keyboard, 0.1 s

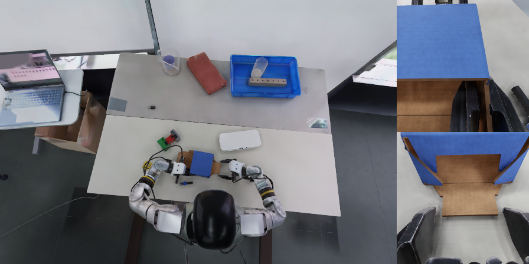R 123 1075 177, -87 47 17, 20 1 98, 63. L -9 1058 149, 92 34 -17, -19 1 -98, 3. Camera 1084, 1 95 32, 100 -1 0

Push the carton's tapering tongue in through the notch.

R> x16 L> x3
